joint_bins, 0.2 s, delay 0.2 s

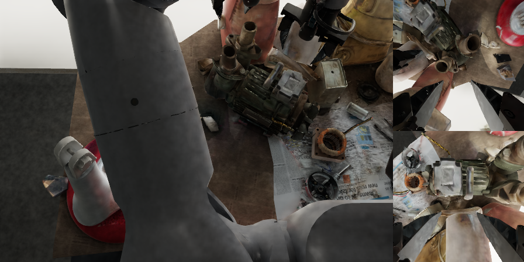R joints 8 -72 -30 -65 26 -17 71, 459 -52 174, -15 11 -98, 56 83 1, 70. L joints 153 75 -134 -69 -24 -35 -63, 509 107 251, 2 0 -100, -30 95 -1, 55. Camera 2 200 838, 37 -3 -93, 0 -100 3

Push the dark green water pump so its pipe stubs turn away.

128 128 128 127 128 128 128 217 128 128 128 128 128 128 128 166
